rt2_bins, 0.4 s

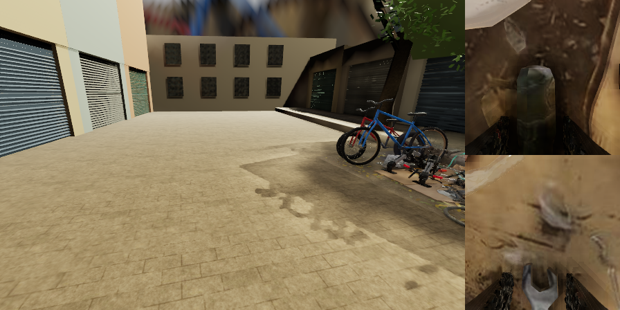R 507 5 18, 21 17 -96, -5 -98 -18, 38. L 608 214 7, 47 2 -88, 6 -100 1, 39. Camera -2946 -2132 1131, 22 93 -28, 97 -23 0

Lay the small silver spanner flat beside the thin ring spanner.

0 122 126 161 126 126 128 150 125 127 164 127 126 128 146
